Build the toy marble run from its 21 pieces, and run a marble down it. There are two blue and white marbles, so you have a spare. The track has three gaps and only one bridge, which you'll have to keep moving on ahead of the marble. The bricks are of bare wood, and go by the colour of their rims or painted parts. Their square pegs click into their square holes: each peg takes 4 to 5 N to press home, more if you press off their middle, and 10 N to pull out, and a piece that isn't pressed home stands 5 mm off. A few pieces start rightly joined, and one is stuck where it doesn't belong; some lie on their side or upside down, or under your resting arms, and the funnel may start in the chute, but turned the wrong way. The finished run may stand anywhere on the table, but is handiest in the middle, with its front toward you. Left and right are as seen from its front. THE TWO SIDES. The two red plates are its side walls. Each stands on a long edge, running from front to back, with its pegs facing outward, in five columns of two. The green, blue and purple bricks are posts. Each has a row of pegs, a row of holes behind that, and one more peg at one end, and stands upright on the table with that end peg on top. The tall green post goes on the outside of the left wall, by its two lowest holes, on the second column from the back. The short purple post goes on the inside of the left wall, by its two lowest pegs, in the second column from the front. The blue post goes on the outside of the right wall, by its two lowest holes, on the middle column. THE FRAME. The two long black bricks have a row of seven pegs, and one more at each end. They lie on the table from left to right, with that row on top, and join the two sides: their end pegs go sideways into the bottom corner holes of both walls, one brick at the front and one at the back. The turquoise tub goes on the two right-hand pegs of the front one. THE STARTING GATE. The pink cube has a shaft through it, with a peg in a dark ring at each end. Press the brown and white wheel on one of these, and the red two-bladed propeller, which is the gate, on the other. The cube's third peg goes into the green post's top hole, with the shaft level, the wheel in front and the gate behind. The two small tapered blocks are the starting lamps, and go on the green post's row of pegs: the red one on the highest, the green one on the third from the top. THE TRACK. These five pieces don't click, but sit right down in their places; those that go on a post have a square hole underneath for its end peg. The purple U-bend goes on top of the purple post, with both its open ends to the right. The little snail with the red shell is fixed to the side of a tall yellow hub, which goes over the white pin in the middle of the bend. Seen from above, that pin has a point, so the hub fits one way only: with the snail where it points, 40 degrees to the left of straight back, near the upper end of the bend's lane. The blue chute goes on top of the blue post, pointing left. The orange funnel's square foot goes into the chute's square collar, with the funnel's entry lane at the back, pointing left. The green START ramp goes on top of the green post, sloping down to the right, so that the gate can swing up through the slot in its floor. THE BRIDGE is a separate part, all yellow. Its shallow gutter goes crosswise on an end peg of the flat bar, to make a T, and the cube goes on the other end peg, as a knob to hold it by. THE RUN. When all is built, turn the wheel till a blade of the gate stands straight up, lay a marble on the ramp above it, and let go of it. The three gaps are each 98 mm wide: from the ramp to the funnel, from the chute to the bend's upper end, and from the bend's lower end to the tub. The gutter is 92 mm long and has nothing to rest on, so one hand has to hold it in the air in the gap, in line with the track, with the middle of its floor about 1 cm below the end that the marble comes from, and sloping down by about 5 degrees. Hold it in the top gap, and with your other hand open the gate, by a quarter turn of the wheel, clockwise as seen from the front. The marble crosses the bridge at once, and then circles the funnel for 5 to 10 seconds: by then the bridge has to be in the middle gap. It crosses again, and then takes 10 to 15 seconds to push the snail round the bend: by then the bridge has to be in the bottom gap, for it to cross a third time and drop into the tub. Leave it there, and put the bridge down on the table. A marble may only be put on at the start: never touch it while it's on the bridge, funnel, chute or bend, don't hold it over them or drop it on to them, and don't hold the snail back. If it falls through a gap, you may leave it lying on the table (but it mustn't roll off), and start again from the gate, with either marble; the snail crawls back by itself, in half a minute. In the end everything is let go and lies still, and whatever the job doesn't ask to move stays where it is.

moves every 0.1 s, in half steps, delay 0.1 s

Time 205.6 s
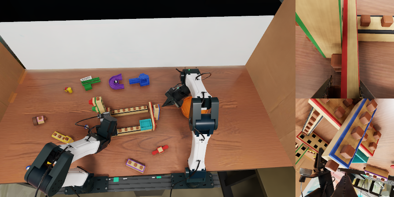C556 R524707377433572481569551449000 L450731360488569571598499518027

R530490528553462521500
R530494528553462521500
R530498528553462521500
R530508528553464521500
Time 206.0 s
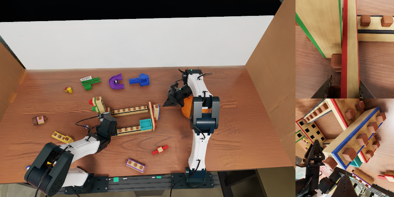C556 R526707378430569481571566474000 L450731360488569571598499518027

R530516530553464521500
R530542530545472519500
R528566528537478514500
R527578520527484512500
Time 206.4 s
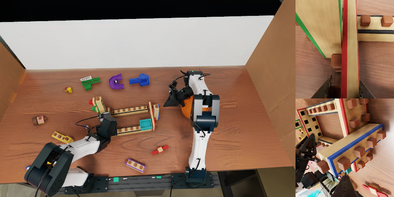C556 R527712380427566483567575500000 L450731360488569571598499518027

R524582509518492507500
R524578507512496505500
R522566505506500504500
R520556505504502504500
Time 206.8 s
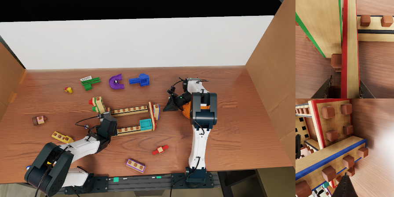C556 R527725380426565483564576510000 L450731360488569571598499518027

R516546503506502504500
R516538505506502502500
R514532505
R514524507
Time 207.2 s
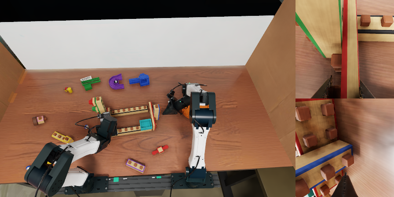C556 R527733379426565483564576511000 L450731360488569571598499518027

R510520505
R506516506
R504516506
R500516504
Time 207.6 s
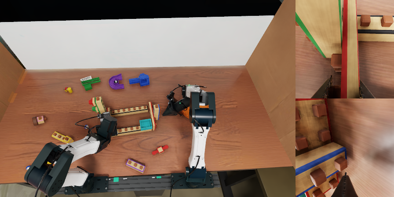C556 R527736379426565484564576512000 L450731360488569571598499518027

R498516504
R504512504
R508508506
R510506509
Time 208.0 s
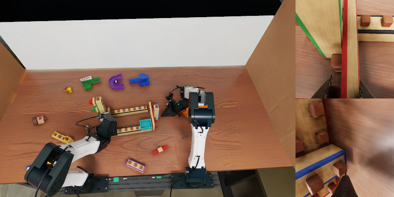C556 R526737378426565484564576512000 L450731360488569571598499518027

R512506509
R512506509
R512506509
R512506509
R512504509
R512506509
R510504509
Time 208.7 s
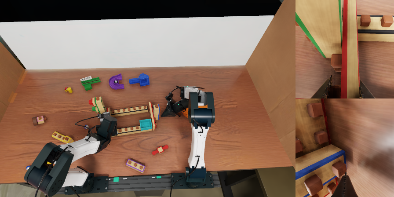C556 R526738378426565484564576511000 L450731360488569571598499518027

R510502509
R510502509
R510502509
R504502508
R498502506
R498502504
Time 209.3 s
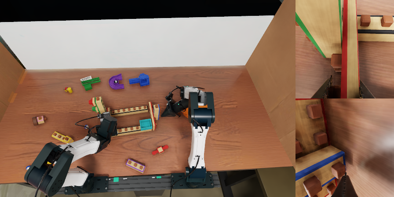C556 R526738379425565484564576511000 L450731360488569571598499518027

R494502502
R492500504502504502500
R494498504
R498492504
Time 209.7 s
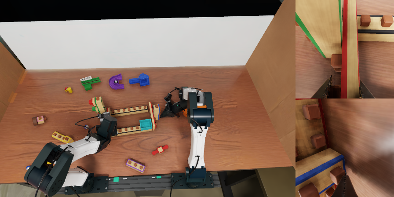C556 R524740378425565484564576511000 L450731360488569571598499518027

R502488506
R502488506
R502488506506500502500
R502488506506500502500
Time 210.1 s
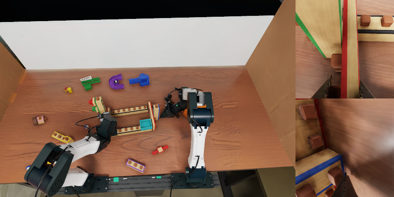C556 R524740378425565485564576509000 L450731360488569571598499518027

R502488506506500502500
R502488506
R502488506
R502488506
R500488506
R500488506
R500488506
R502490506
R504486508
R505482510
R501484512
R497484514506500502500
R499484512506500502500
R499484512506500502500
R499484512506500502500
R499484514506500502500
R499484512506500502500
R499484512506500502500
R499484512506500502500
R499484512506500502500
R499484512506500502500
R499484512506500502500
R499486512
R499488512
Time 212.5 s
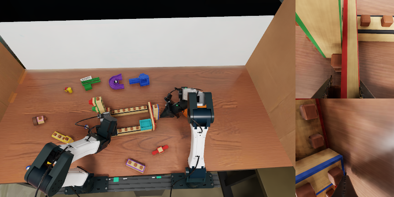C556 R524739378425565485564576510000 L450731360488569571598499518027

R500494508
R502498504
R502498504
R502498504
R500498504
R500498504
R502500504
R502500504
R502500504
R502500504
R502500504
R484498495498498504500 L514496505502504494490
R469496486496498508500 L527490510505508488490
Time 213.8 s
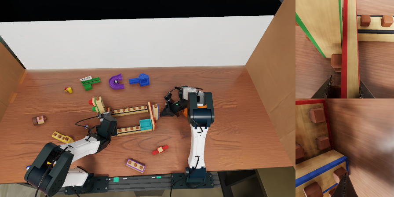C556 R523738379425564486563577511000 L450731360488569571598499518027

R459492482493496512500 L549484519507514482490
R445486473489496517500 L569478526509520475490
R432480466487494523500 L596470534514526467490
R418474459484492529500 L622462541515534457490
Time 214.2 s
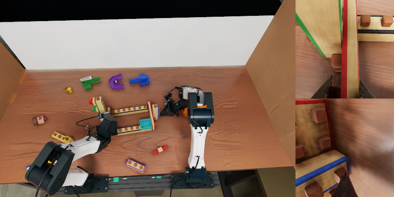C556 R523738380424564487563577512000 L450731361487568572598499518027

R420476457484490529500 L620462535512534459490
R420476455482490529500 L617462529510534459490
R440482464485494521500 L577472512504522470490
R459490474489496513500 L542482498499514480490
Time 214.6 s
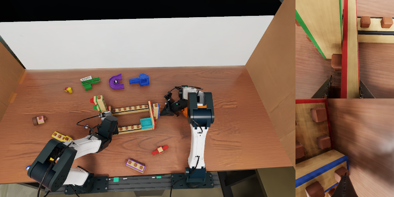C556 R523738381425565488563576513000 L451731363488567574599499517027

R473496480492498508500 L521488491497506488490
R489502487494500502500 L499496486494500496490
R497506490496502500500 L497498490496500498490
R502508492496502496500 L494500492496500500490
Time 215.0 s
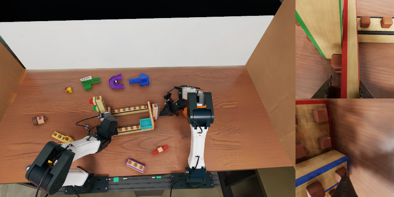C556 R522737380424564487562577513000 L450731361487568572598499518027

R505510490494502496500 L494502494
R505512488494502496500 L496502496
R505514490494502494500 L498502496
R505516488494502494500 L500502494
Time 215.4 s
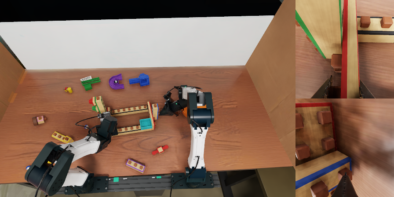C556 R522737380423563487562578513000 L450731361487568572598499518027

R505516488492502494500 L498502494
R505516488492502494500 L498502496
R505516488492500494500 L498502496
R507516488494500494500 L498502494
R507516490494502494500 L498502496
R505516490494502494500 L498502496
R505516490494500494500 L500502494
R505516488494500494500 L498502496
R507516490494502494500 L498502496
R507516490494500494500 L498500498498500500526
R507516488494500494500 L500500500500500500526
R510502497498500496500 L500492492500500500520
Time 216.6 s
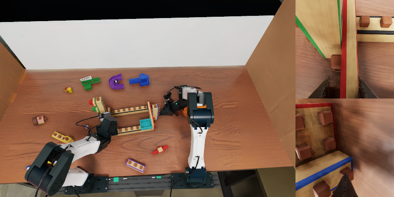C556 R522736380423563487561578513000 L450731361488569572598499517041

R516488503500500500500 L499486486
R524482503 L499476478
R534478508506500496500 L502472472
R548470501511504487500 L502460460
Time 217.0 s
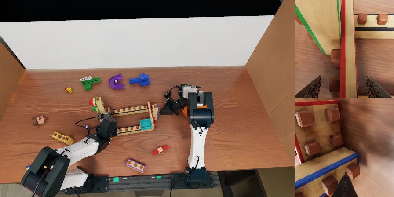C556 R522734380422561486560579512000 L451729358489570571599499516052

R556458495515506477500 L501448452504494500500
R565444482520510465500 L496430438506492500500
R572446466518514457500 L492416427508490498500
R574460460515516453500 L484424429508494502500
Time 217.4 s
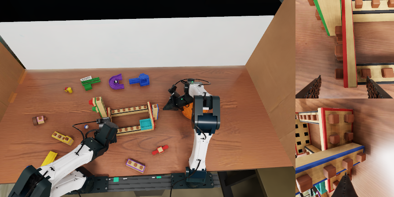C556 R528720381426567498565573522000 L452723345490573568599501513052

R574472462509520452500 L475438438506498504500
R566494468502518460500 L473458454504498508500
R568496468500520460500 L482476471497506512500
R570490466502522458500 L489490481491512518500
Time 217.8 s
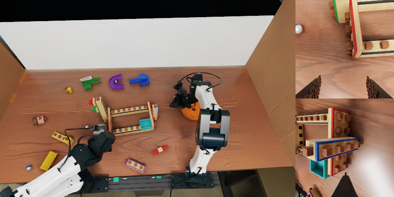C556 R535708378438577513577558528000 L449715333491574567600503509052

R564494468500522462500 L491498487489514517500
R566486470504522460500 L499506488485522517500
R572488470502524460500 L501514488481528519500
R568496472500524464500 L501514488481526519500
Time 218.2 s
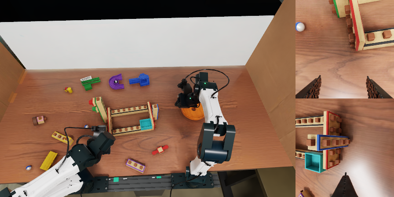C556 R541698374450583525586543528000 L449715331491577563599510501052

R570490474502524462500 L501516488479528521500
R574484474504526460500 L501518488477530521500
R569488478504524464500 L500514492479526517500
R573478480508526462500 L501516490477528517506
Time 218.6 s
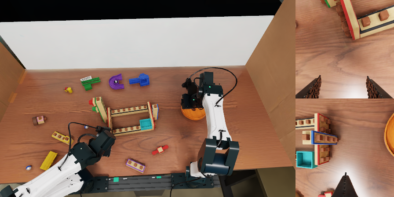C556 R548690370464586536592528525000 L450718329493583556597518486052

R575472480508526460500 L503518488477532515506
R571476486506524464500 L503516488479528513500
R575464488512526463500 L503516486477532513500
R579456489514526459500 L503518484475534513500
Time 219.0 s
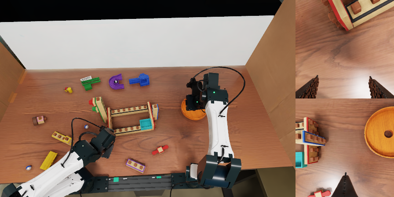C556 R554683366478586545597514521000 L450721327495588548593521471057

R571464488510524465500 L505514488479530511500
R571462490510524465500 L507514486477534509500
R573464488510524465500 L507516482475538509500
R562480494506522470500 L509518478472546506500
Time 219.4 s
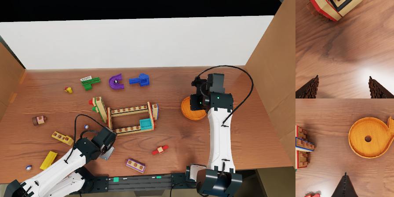C556 R559674364491583555599500516000 L451725325497592538587521455057

R550494497499518476500 L511520479470548504500
R540510502495516484500 L515518479470550500500
R536514504493514486500 L517516477470552496500
R534514504493512488500 L517514475472554492500
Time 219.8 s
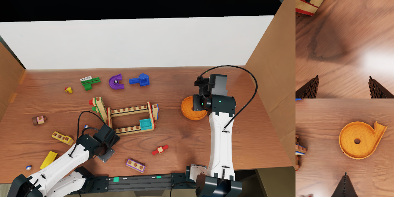C556 R562670363498581559599493512000 L452728322501597524574515435057

R532514506493512488500 L519512475473554490500
R532514506493512490500 L523510475475554487500
R532514506493512490500 L523508475475554483500
R532514506493512490500 L525506475477554479500
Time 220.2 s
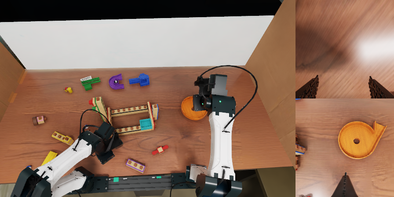C556 R563670363499581559599493512000 L455731319509599509556502417057

R532514506493512490500 L527504478479554477500
R532514506493514490500 L529502478482552473500
R532516506495514490500 L529498480482552469500
R532516506495514490500 L529496480484550465500
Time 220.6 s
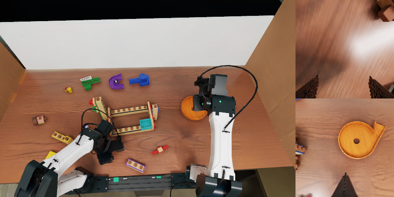C556 R563670362499581559599492513000 L458733316520598495534488407057

R530516506493514490500 L531494482488550463500
R532516506493514490500 L533490484490548459500
R530516506493514490500 L535488486493546455500
R530516506495512490500 L537484488497544452500
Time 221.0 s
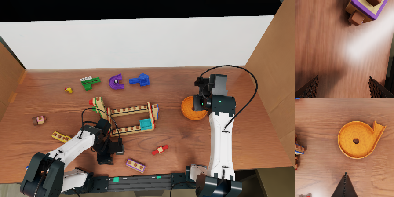C556 R563670362499581559599492512000 L461733314532593482510478403057

R530516506495512490500 L537482490499542450500
R530516506492512492500 L536480494501538448500
R530516506492512492500 L536478498505536446500
R530516506495512490500 L536474502509532444500
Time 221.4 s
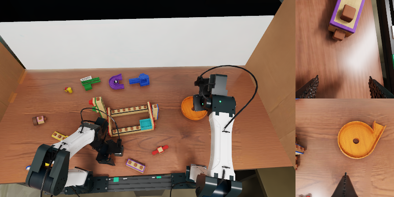C556 R563670362499581559599492512000 L465732313547584474487477404057

R530516506495512490500 L536472504511530445500
R530516506493512490500 L538472508515526443500
R530516506493512490500 L536472508517522445500
R530516506493512490500 L528476508515516457500
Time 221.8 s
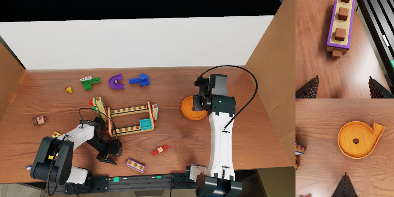C556 R563670362499581559599492512000 L469730313562573470469487406057

R530516506494512492500 L526484505510510469500
R530516506494512492500 L524492501505506478500
R530516506493512490500 L522498499503502482500
R530516506493512490500 L522502493499500486500
